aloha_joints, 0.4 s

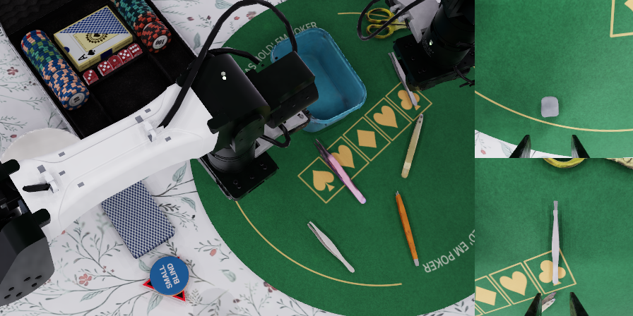R joints 14 129 105 -65 -1 -7, 426 -291 50, 2 1 -100, 36 -93 0, 24. L joints -56 152 143 -77 0 -3, 292 -33 39, 5 -7 -100, -80 -60 0, 33. Camera -16 6 879, 36 -5 -93, -1 -100 5
[-0.982, 2.647, 2.503, -1.350, 0.002, -0.048, 0.35, 0.250, 2.250, 1.833, -1.131, -0.010, -0.118, 0.25]

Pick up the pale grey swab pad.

[-0.981, 2.659, 2.480, -1.309, -0.003, -0.049, 0.35, 0.249, 2.253, 1.797, -1.119, -0.007, -0.102, 0.24]
